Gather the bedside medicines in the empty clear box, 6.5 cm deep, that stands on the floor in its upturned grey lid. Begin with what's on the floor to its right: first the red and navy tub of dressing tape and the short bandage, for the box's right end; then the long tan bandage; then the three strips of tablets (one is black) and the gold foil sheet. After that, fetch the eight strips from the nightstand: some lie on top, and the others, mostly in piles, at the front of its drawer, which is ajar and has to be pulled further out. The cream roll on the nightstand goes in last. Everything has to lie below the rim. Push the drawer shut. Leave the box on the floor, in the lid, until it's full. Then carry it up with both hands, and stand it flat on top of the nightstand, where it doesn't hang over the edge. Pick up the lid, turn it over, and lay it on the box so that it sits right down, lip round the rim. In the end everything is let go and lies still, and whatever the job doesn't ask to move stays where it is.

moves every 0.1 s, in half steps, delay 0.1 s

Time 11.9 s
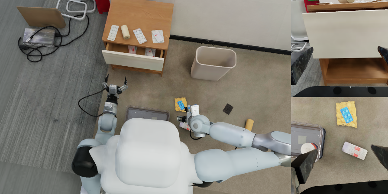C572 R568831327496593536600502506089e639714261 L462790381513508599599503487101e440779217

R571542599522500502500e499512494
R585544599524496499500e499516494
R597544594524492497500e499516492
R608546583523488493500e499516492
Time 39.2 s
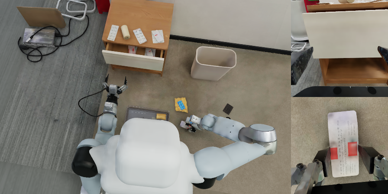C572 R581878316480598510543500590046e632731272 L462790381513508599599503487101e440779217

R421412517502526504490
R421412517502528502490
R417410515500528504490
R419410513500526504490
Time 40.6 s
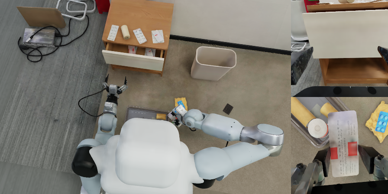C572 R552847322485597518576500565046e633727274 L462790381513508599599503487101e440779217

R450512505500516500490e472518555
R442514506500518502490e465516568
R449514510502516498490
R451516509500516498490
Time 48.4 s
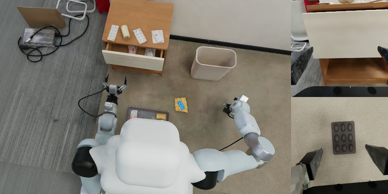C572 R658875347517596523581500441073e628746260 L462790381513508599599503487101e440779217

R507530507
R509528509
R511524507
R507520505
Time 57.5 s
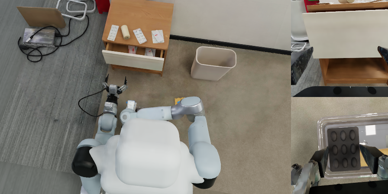C572 R482862336504596528599500486053e563757313 L462790381513508599599503487101e440779217

R502562496
R504562498
R504562498e490540465
R504562498e489542459
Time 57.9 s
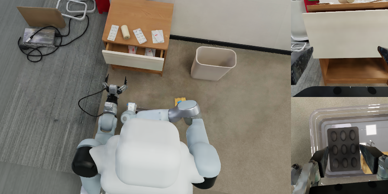C572 R482873337504596529599500487053e561761309 L462790381513508599599503487101e440779217

R501550492
R500534496
R498518500500502500514
R500510498500500500508e502518480
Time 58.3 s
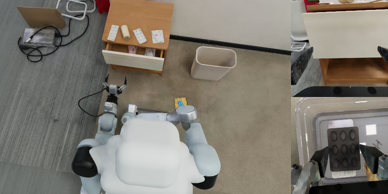C572 R483881336505596528599499485054e559766305 L462790381513508599599503487101e440779217

R500502498500500502506e508520477
R501502494
R496458482
R493416471
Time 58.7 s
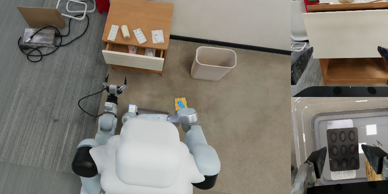C572 R484879335505596528599499485061e562767304 L462790381513508599599503487101e440779217

R506396481502492502495
R526398497504486504495
R551404510506480501500e589456520
R558408516508476501500
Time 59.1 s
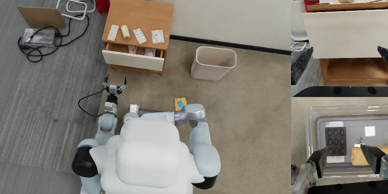C572 R489860333503595530600499493057e574760307 L462790381513508599599503487101e440779217

R562408519508474503500
R564408519508474503500
R536442512506486501500
R507476505504494502500e513478509
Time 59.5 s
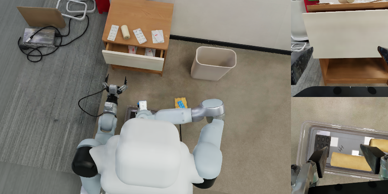C572 R501845336498594534600499508057e589751310 L462790381513508599599503487101e440779217

R494496499e499492506
R500496504
R498496502
R498496502
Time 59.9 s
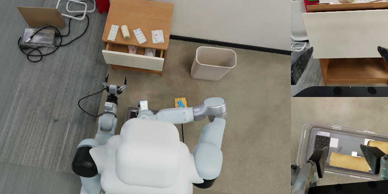C572 R501845335497594534600500509057e590748311 L462790381513508599599503487101e440779217

hold
hold
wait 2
R503504506e502500498
R513512525504500502500e513498492
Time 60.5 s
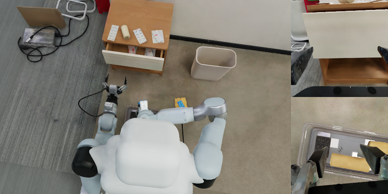C572 R500844336497594535600500509057e591748310 L462790381513508599599503487101e440779217

R530524551509498505500e531494487
R554536568513498507500e548490477
R579546578515496504500e559486469
R597552576514490502500e565484465
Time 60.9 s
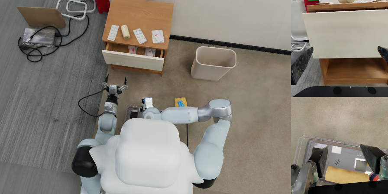C572 R508850349490590543599505513057e599746306 L462790381513508599599503487101e440779217

R616556570512488501500e570478458
R635558557510486499500e571476452
R649558538508482495500e571472448
R661560514503480492500e566470444
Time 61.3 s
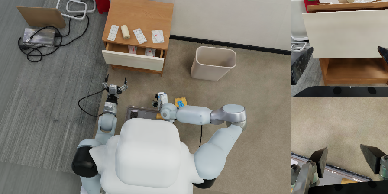C572 R531860361483585549597505525057e612742297 L462790381513508599599503487101e440779217

R662558492497482492500e560470445
R658552474493484491500e554470446
R647544464491484491500e545472451
R624536456491486493500e536476458
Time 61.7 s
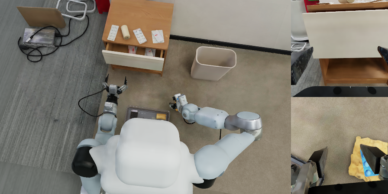C572 R561869357480588544592501539057e623736287 L462790381513508599599503487101e440779217

R598526461491492493500e525482469
R559518471493496495500e514490482
R523508489e505496493
R506504495
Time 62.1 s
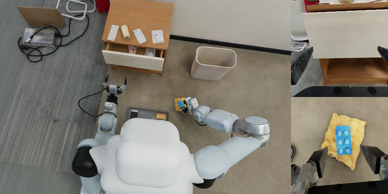C572 R574873352482590540591500542057e627733282 L462790381513508599599503487101e440779217

hold
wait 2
R500512502
R497522508
R493530513
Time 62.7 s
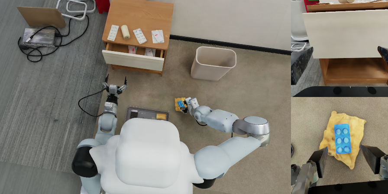C572 R574875353482590539590500543057e626735283 L462790381513508599599503487101e440779217

R495530513
R497524512
R497518510
R497514510
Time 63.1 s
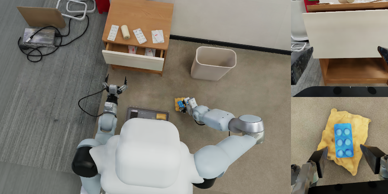C572 R573880354482590539590500543057e623738285 L462790381513508599599503487101e440779217

R497514508
R497514510
R495512511
R495512511
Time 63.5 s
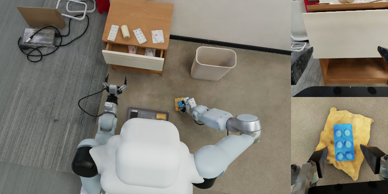C572 R572883355482590539590500543057e622740286 L462790381513508599599503487101e440779217

R497506506
R498500504
R498498504
R498498504
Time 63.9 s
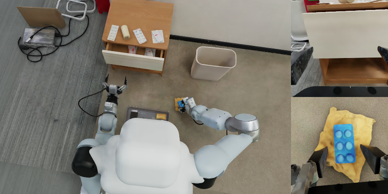C572 R572884356482590539590500543057e621741287 L462790381513508599599503487101e440779217

R498498504
R498498504
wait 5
R498502502
hold
hold
hold
R498514502
R498516504
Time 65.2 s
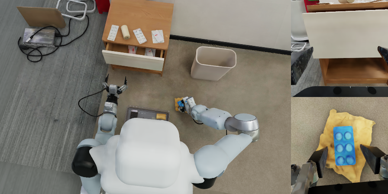C572 R572884357482590540591500542057e620742287 L462790381513508599599503487101e440779217

R498512504500500500488
R502506500500500500488
R503504492498500500479
R503504488498498498485
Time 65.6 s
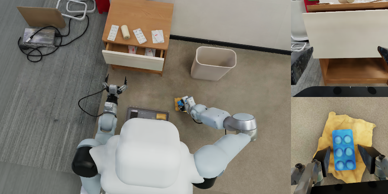C572 R571885359481589541591500542043e619743288 L462790381513508599599503487101e440779217

R503504490498498498477
R501504490498500498484
R501482490498500498486
R501460488498500498486
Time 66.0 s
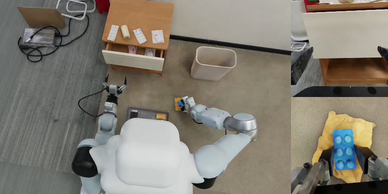C572 R572884357482590540591500542035e620741287 L462790381513508599599503487101e440779217

R485440492500492500486
R464434488500484502490
R449432479500476502490
R445430474500474500490
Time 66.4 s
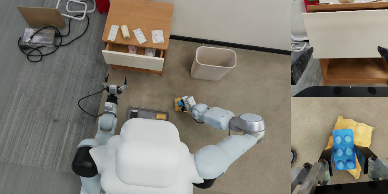C572 R567872354478590538586500550035e625734286 L462790381513508599599503487101e440779217

R443428472500474500490
R443428474500474500490
R464456484500484500490
R483484496
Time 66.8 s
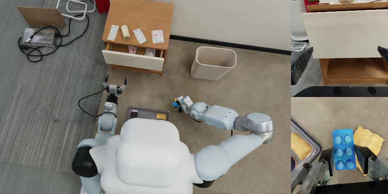C572 R558861350473590534578500562035e628728285 L462790381513508599599503487101e440779217

R500504498
R502506502
R500500500
R500500500
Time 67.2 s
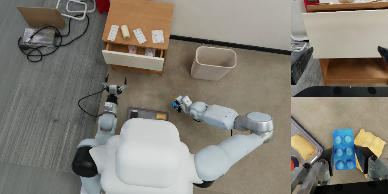C572 R557860350473590534577500563035e628727285 L462790381513508599599503487101e440779217

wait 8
R489502493500492500490
R479502488500484500490
R466504480500474502490
R459504476500466500490
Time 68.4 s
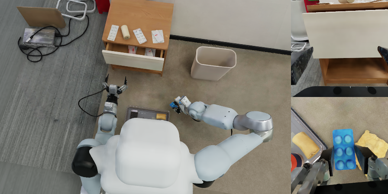C572 R553861348469590530570500572035e627727287 L462790381513508599599503487101e440779217

R455506473500464500490
R453504473500462500490
R453506471500462500490
R453504473500462500490
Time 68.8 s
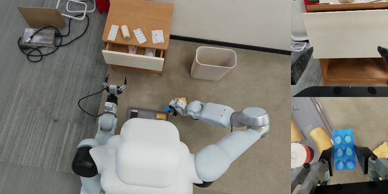C572 R543862342462590521548500588035e624727293 L462790381513508599599503487101e440779217

R453504473500462502490
R453504473500462502490
R459512476500466500490
R463520478500468500490
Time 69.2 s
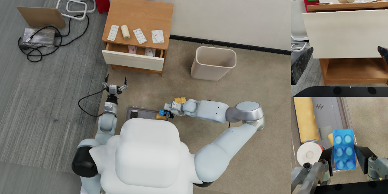C572 R534863336457590510523500597035e619727299 L462790381513508599599503487101e440779217

R481538488500482500490
R494550497
R501548494
R501534494
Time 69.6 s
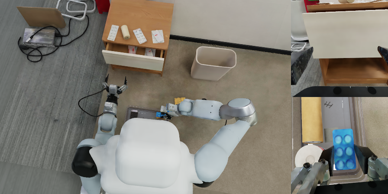C572 R531871335457590507515500599035e614731303 L462790381513508599599503487101e440779217

R502518498500500500514
R500510498500500500507
R498504496500500500505
R498500496
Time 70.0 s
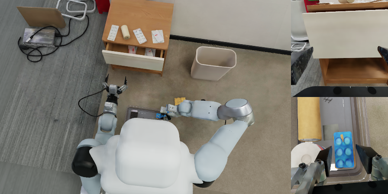C572 R531873335457590507515500599042e613731303 L462790381513508599599503487101e440779217

R516462496498504500500
R532426496498508500500
R538404512500520500517
R528402515500530500517
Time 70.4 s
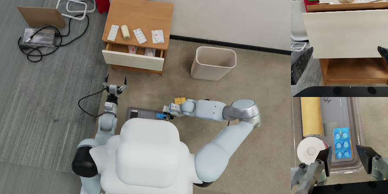C572 R538862335459591509522500597046e620725298 L462790381513508599599503487101e440779217

R522400518500532500527
R520398520500532500518
R523398522502532500525
R523398522502532500517
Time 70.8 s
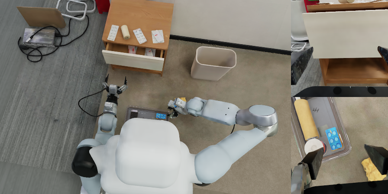C572 R544844339464592518545500589076e629715288 L462790381513508599599503487101e440779217

R522398520500532500525
R523398524502532500517e525450457
R510436517502518502511e512464479
R500476504
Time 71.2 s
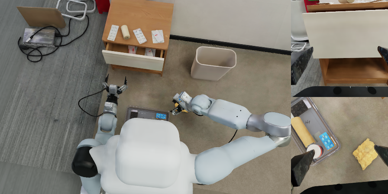C572 R549827343469592525562500578100e634708280 L462790381513508599599503487101e440779217

R500500496
hold
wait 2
R499508506500506500500e498506504
R505534524498518504500e492520517
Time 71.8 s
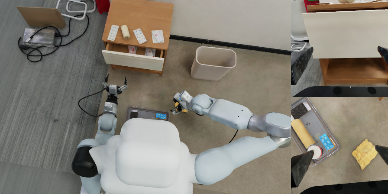C572 R549827343469592525563500577100e634709281 L462790381513508599599503487101e440779217

R513570545497534506500e481540532
R535606561496550504500e472562541
R551634559496560502500e464580542
R569654545494568497500e458592535
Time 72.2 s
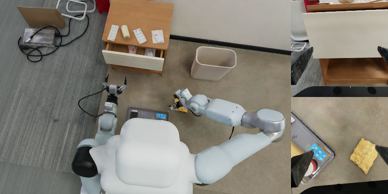C572 R554845354474590533585505553100e629718287 L462790381513508599599503487101e440779217

R583658521489570491500e455596527
R582646497489564489500e457588515
R572618482491552489500e464572506
R548576479495532492500e478546500
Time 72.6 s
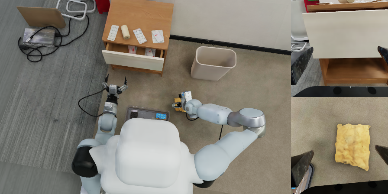C572 R569872356495594534599501510100e622733291 L462790381513508599599503487101e440779217

R521532488498512496500e492520499
R506508497
hold
hold
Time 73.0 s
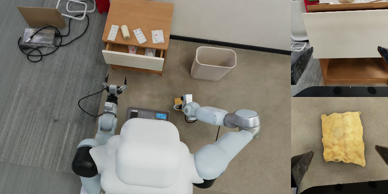C572 R571876354498594534600500505100e620738291 L462790381513508599599503487101e440779217

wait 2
R500516502
R499528506
R497542512500498500500
R500548516
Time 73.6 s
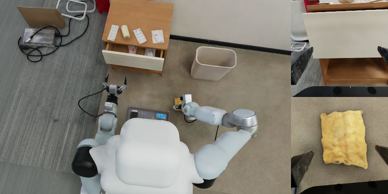C572 R570881356498594533600500506100e618740293 L462790381513508599599503487101e440779217

R503536512
R505522508
R503512506
R500508504
